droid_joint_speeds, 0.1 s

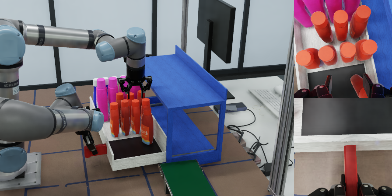R joints 150 -44 69 -127 -107 55, 358 355 66, 31 1 -95, 6 -100 0, 18. L joints -76 -96 -96 -71 105 -70, 555 443 265, 3 27 -96, 100 -8 1, 54. Camera 269 -1102 1005, 19 88 -43, 98 -21 0

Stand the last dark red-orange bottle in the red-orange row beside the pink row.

[0.00, 0.00, 0.00, 0.00, 0.00, 0.00, 1.00, -0.10, 0.14, -0.30, 0.64, -0.18, 1.20, 0.38]
